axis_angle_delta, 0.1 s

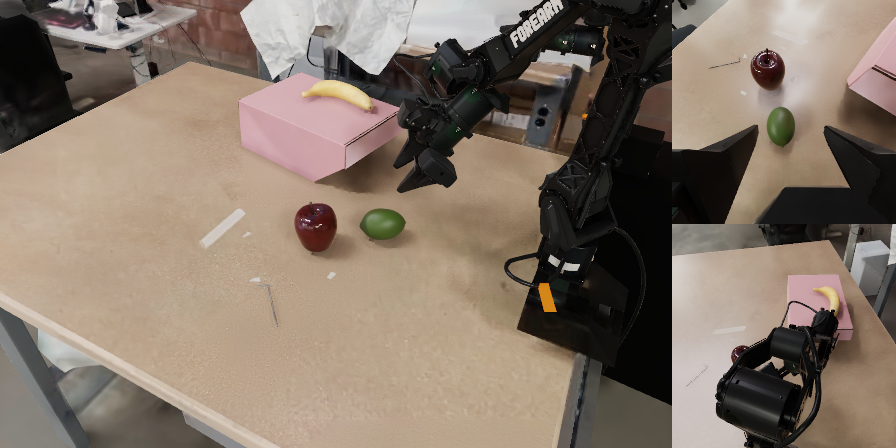R 285 -70 126, 52 31 -80, 48 -88 -2, 73. Camera 27 636 617, 37 -68 -63, -87 -49 2

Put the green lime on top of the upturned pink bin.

position: -0.5 0.5 -0.2; rotation: -0.04 -0.02 1.00 0.6; gripper: 7.3
